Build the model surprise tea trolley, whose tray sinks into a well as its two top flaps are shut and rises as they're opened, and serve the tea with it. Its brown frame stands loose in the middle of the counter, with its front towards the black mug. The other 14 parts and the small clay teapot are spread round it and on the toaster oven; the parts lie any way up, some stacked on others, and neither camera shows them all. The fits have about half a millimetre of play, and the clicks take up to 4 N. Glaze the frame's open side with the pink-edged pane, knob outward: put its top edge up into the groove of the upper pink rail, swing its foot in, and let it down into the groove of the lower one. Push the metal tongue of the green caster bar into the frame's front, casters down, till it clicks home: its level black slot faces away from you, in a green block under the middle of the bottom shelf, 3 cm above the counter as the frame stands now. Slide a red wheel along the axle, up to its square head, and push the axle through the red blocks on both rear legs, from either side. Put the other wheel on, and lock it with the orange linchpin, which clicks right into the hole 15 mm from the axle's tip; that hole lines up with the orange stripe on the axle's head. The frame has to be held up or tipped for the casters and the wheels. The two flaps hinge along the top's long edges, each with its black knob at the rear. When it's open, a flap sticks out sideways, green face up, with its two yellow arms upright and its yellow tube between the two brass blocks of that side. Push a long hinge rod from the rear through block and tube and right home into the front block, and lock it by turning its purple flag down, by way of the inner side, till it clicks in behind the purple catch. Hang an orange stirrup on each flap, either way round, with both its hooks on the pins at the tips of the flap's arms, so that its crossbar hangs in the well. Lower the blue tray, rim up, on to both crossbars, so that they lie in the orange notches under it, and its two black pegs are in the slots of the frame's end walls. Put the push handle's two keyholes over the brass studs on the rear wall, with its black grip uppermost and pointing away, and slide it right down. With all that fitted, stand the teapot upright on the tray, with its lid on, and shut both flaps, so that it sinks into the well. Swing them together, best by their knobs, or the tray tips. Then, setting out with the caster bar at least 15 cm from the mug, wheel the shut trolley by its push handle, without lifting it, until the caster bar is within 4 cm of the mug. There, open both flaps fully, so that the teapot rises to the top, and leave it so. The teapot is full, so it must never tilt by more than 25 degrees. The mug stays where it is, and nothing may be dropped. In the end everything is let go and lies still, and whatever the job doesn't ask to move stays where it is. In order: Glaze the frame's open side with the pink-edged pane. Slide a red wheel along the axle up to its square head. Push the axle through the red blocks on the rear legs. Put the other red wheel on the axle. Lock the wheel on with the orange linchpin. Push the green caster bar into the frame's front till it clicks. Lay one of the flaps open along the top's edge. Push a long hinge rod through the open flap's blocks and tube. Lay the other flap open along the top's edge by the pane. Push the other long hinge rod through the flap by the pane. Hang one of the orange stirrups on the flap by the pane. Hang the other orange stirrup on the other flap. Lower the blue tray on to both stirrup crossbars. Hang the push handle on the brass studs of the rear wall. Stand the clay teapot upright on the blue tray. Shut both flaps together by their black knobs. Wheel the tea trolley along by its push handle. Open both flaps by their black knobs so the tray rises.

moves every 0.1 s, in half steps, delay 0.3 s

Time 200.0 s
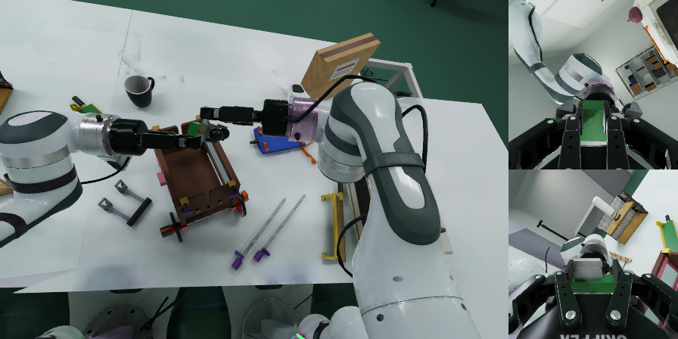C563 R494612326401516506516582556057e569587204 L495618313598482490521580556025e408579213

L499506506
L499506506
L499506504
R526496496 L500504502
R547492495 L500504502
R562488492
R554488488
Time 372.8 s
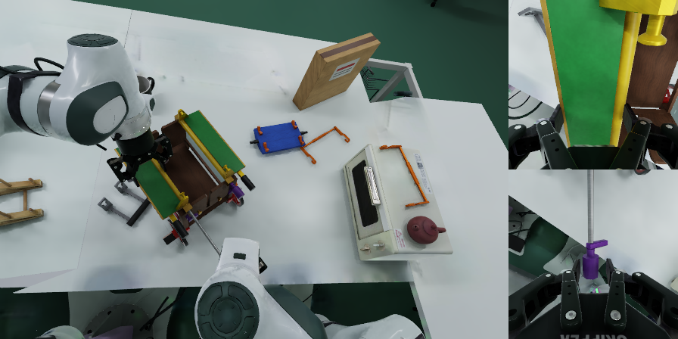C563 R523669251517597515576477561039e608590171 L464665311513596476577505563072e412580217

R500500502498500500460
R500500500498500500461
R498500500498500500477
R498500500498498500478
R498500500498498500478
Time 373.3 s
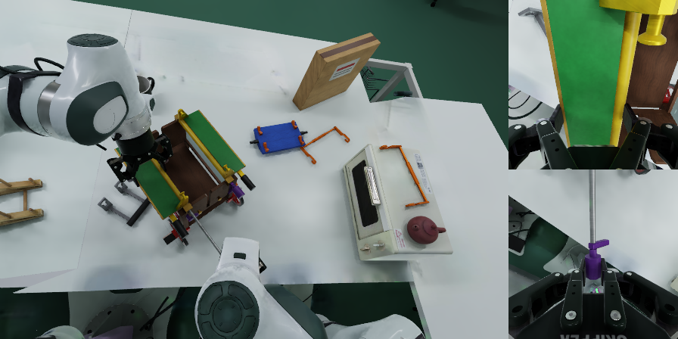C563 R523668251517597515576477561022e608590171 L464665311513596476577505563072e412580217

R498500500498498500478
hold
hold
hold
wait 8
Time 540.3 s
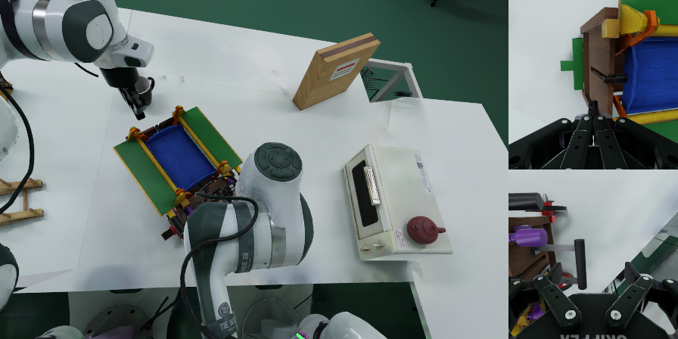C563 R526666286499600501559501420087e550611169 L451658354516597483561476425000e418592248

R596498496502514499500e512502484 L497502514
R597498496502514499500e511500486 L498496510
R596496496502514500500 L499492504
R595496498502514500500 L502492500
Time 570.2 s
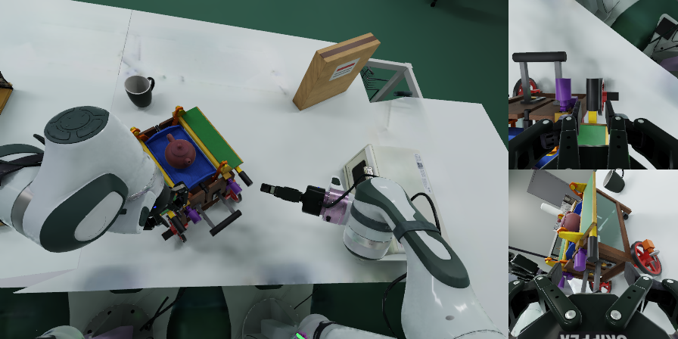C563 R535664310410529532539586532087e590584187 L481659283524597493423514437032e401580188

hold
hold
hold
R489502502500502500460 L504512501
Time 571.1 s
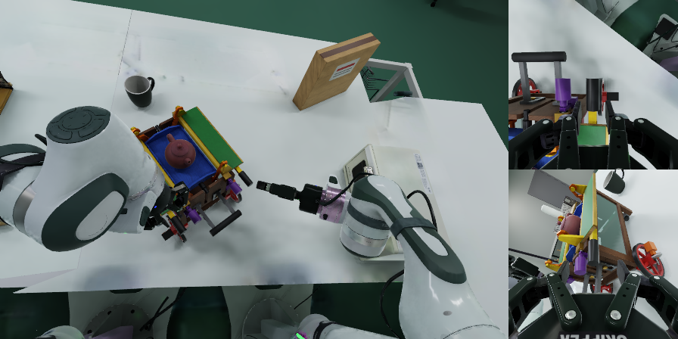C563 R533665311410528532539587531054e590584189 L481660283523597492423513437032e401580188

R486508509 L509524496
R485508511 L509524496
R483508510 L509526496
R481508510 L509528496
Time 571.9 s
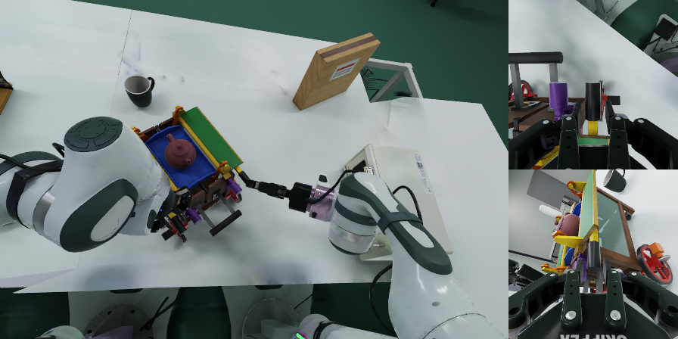C563 R527667313410529532539587531032e590583192 L483667283523597491423513437032e402580190

R499502504 L505510497
R499502504 L503508497
L501504496
hold
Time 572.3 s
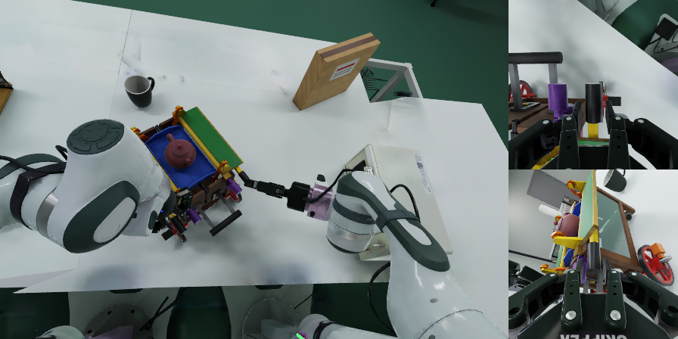C563 R526667313410529532538587531032e590583193 L483668283523597492423513437032e402580191

L499498498
L496496499
L496496499
L496498499
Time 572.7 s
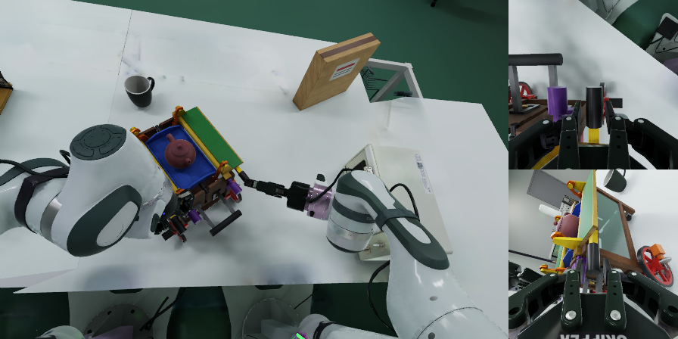C563 R526667314410528532539587531032e590582193 L484669283524597492423514437032e402580190

hold
hold
hold
hold
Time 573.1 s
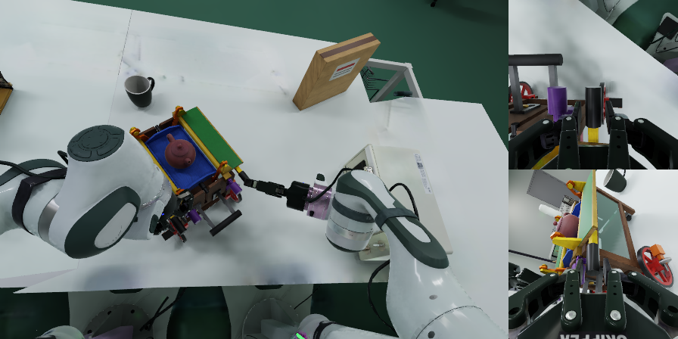C563 R526667314410528532539587531032e590582194 L484668283524597493423514438032e402580190

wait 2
R500500498500500500468 L502500500500500500468
R500500498500500500468 L502500500500500500468
R500500498500500500469 L502500500500500500470
R500500498500500500480 L500500500498500500481
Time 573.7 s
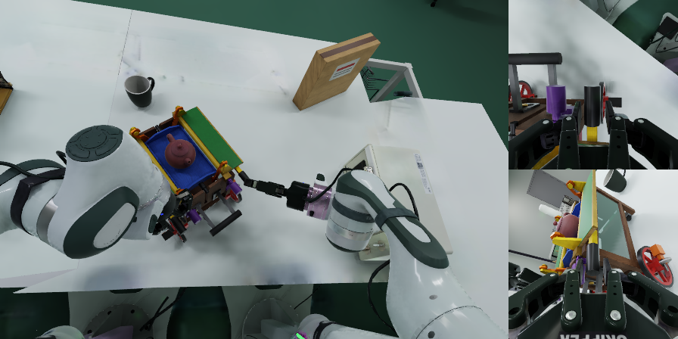C563 R526667314410528532539587531031e590582194 L483668283524597493423514437031e402580189

R500500498500500500480 L500500500498500500481
R500500498500500500480 L500500500498500500481
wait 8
R500494498 L500494500
R500490498 L500490500
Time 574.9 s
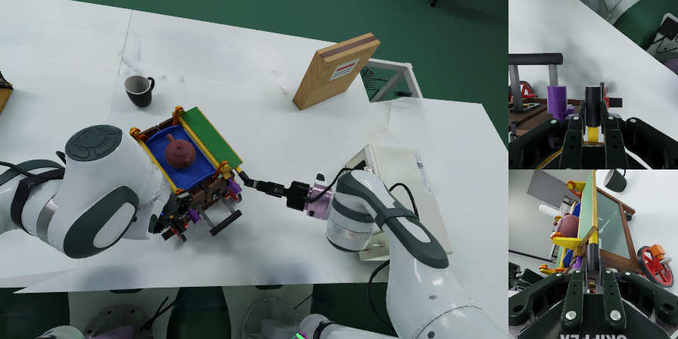C563 R526667314410528532538587531020e590582194 L484668283524597493424515437019e402580189

R500480498 L500480500
R499472498 L502472500
R495462495 L505462503
R492456492 L509456506
R487452487 L514454511
R481452483 L519454515
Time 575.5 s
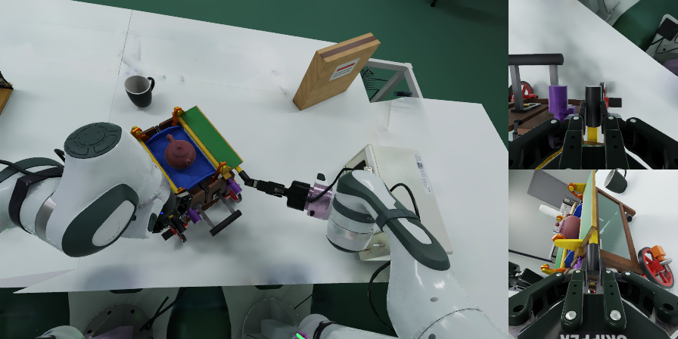C563 R526666314410528533539587532020e590583192 L484666283524597492423514437019e402580189

R476456478 L523460518
R475462476 L526466521
R472470473 L527474523
R470476470 L531478524
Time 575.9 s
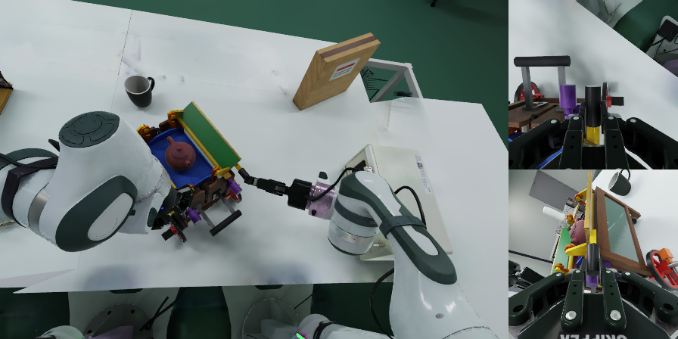C563 R525660313410527533538587532020e589584187 L485661284525596493423515438019e403580190

R470486470 L533484526
R472492471 L535490525499498506490
R476500472 L533498524499498506490
R479504475 L533504524499498506490
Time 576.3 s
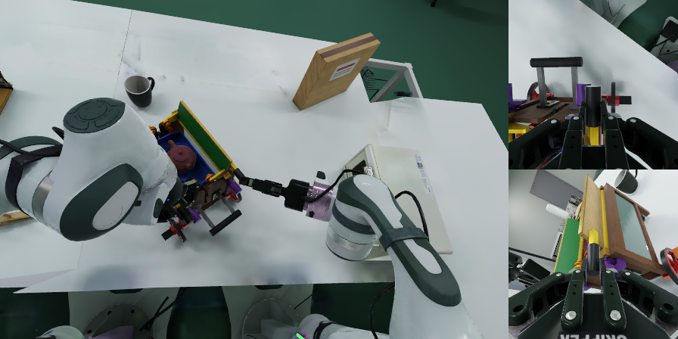C563 R521656310409528532538586533020e589585182 L488657287526596493423516438019e404579193

R482508479 L531510524501498506490
R484510482 L529514523501498506490
R487514485 L529520523501498506490
R489516487 L527526523503498507490
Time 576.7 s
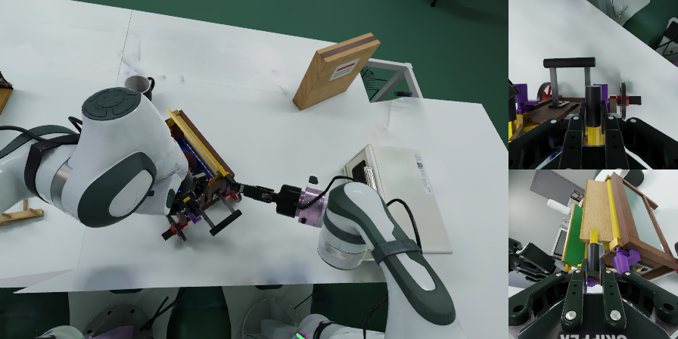C563 R515656305409528531538586533020e589587179 L493657291527596492423516438020e407579198

R490518489 L524530520503496507490
R492518492 L521532517503496507490
R495512497 L513526513503496507490
R496512499 L508522510503496507490
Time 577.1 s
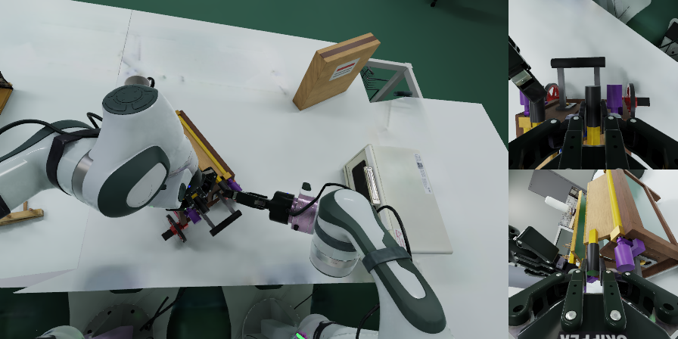C563 R512659302409529531538587532020e589587177 L497659294526596491423515438020e410579203

R498510501 L506518508505496505490
R498514501 L504518507505496505490
R497510503 L503512507505496505490
R497512503 L503514507507496506490
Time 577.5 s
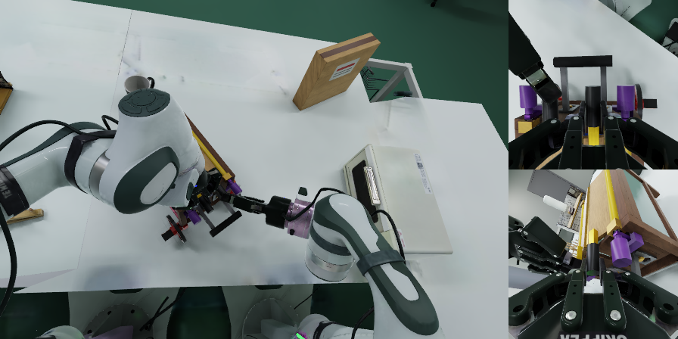C563 R510662300410529532539587532020e588587177 L499663295526596490423514438019e412579206

R497514503e511490523 L501516506507496504490
R497512503e511490523 L501514506507496504490
R499510506 L501510506507496504490
R499506504 L499508506507496504490
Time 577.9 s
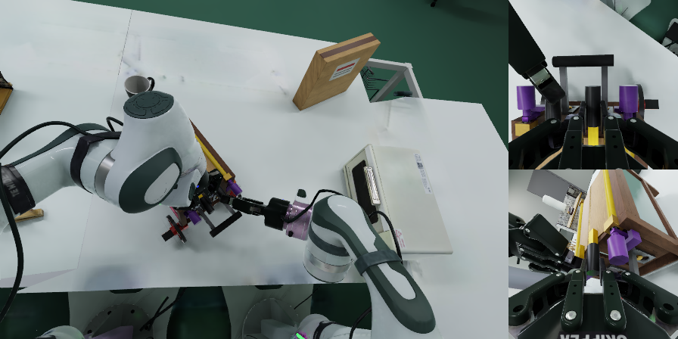C563 R510664300410529532539587532020e588587178 L500665295526596489423514438019e413579207

R499506504 L499508506507496504490
R499506504 L499508506507496504490
R499506504 L499508504507496504490
R499506504 L499508504507496504490
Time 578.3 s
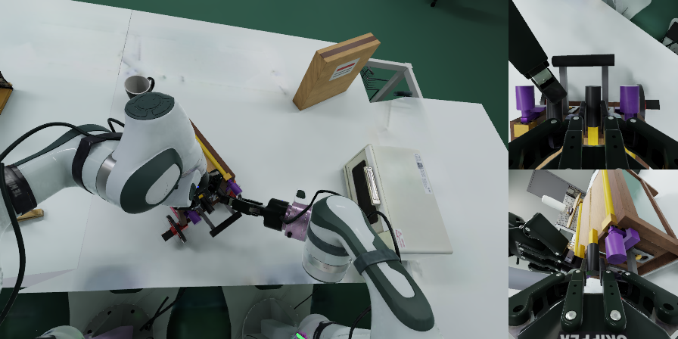C563 R510665300410529532539586532020e589587178 L500666295526596489423514438019e413579207

R499506504 L499508504505496503490
R499506504 L499506504
R499506504 L500506502
R501506502 L500506502
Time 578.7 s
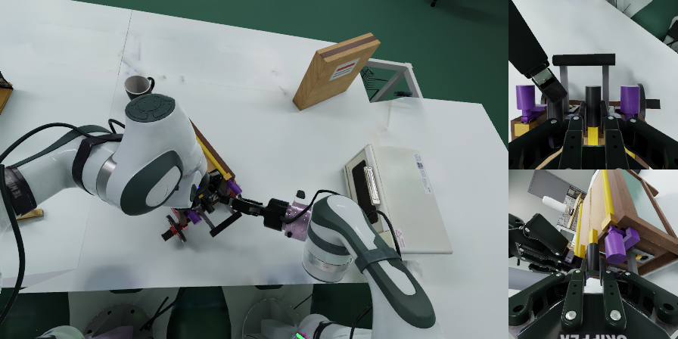C563 R510665300410528532538587531020e590586179 L500666296525597492423514438019e413579207

R501504502 L502506500
R502504500 L502506500
R502504500 L502506499
R502504500 L502506499
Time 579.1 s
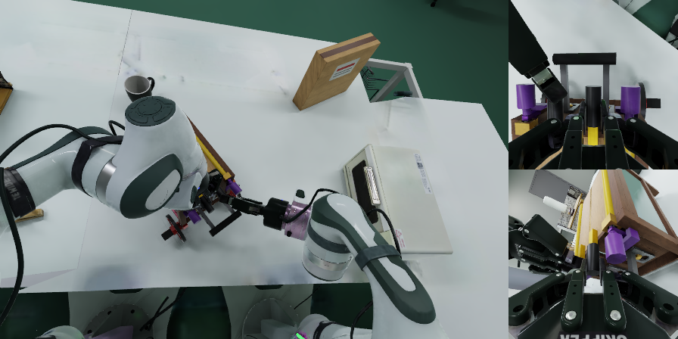C563 R510665300409528532538587531020e590586180 L500666296524597493424515437019e412579206

R502504499 L502506499
R502504499 L502506499
R502504499 L502506499
R502504499500500498514 L502506499498500501521
R502504499500500498513 L502506499498500501521
R502504499500500498513 L502506499498502501521
R499502498500498500507 L502502499498502500512
R497494495 L501496496
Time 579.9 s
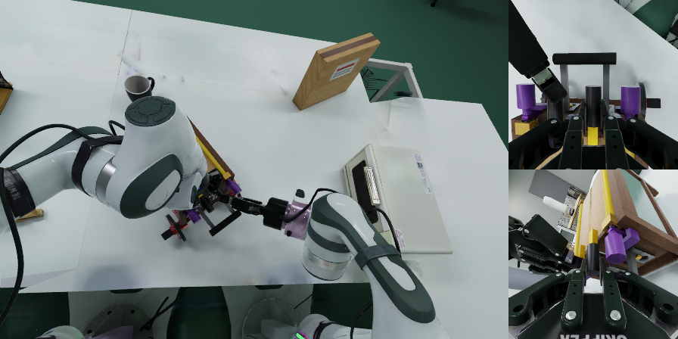C563 R510665301410528532538587532023e590586180 L500666296524597493424515437024e412579207

R497494495 L499492496
R497494495 L499492496
R497494495 L499492496
R497494495 L499492496
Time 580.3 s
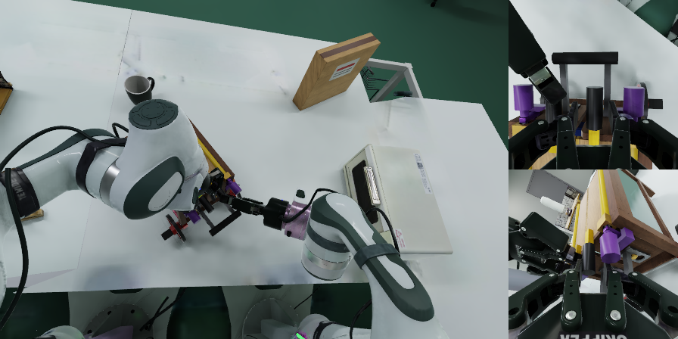C563 R510666301410529533539587531033e590586181 L500668297524597494424515437040e413579207

R497494497 L499492496
R498494500 L499492496
R523484491 L492466500
R549476483 L485438503
R571468478 L478414507
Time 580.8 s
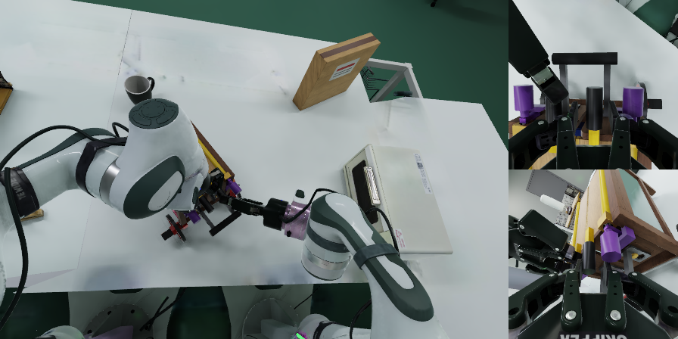C563 R510666300410529532539586532033e590586181 L500667296524597493424514437040e413579207

R591462491500506502500 L480412508503490503500
R598458505500508502500 L484420508504480507500
R582460509497508503500 L490444506504478509500
R574460526497510505500 L501462502505472512500
